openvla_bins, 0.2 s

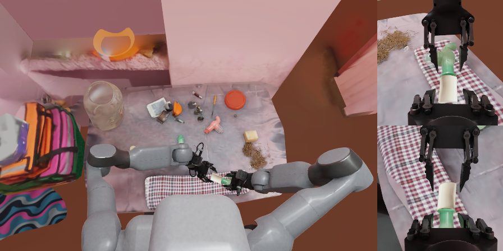R 192 295 1288, -40 22 89, 30 -89 35, 51. L 136 273 1292, 61 49 62, -35 87 -34, 57. Camera 1355, 1 -36 -93

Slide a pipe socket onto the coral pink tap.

128 113 120 130 126 118 148 113 120 117 142 125 144 165
